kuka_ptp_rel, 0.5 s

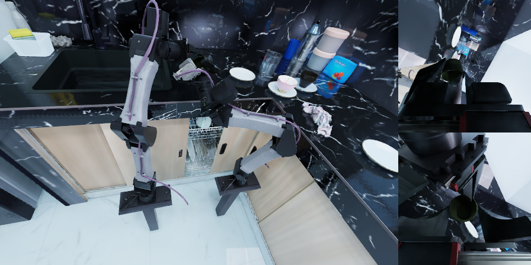R joints 57 70 62 46 43 -83, 290 -36 138, 88 12 46, -29 -62 73, 73. L joints -23 96 142 -67 29 -97, 295 -19 167, 56 -77 -31, 42 -6 90, 6. Camera -331 150 416, 65 -24 -72, -22 -97 11

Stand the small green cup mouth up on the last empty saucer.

R: PTP_REL {A1 -0.14, A2 -0.20, A3 -0.18, A4 -0.18, A5 -0.35, A6 0.00}
R: GRIP(51.7)
L: PTP_REL {A1 -0.03, A2 0.08, A3 0.20, A4 -0.15, A5 0.06, A6 0.18}
L: GRIP(0.0)
